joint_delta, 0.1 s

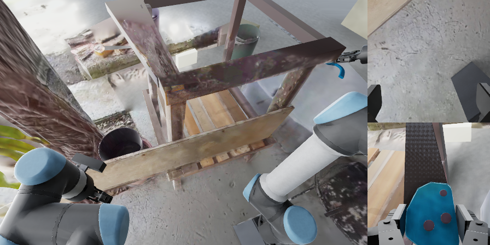R joints -252 -69 66 -80 -38 -86, 507 -800 428, 73 32 -60, 27 -95 -18, 45. L joints -203 -118 117 -90 -90 17, 327 317 308, 1 0 -100, -64 -77 0, 85. Camera 95 100 941, 53 -22 -82, -37 -93 1

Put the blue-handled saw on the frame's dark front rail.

R482484440553533530460
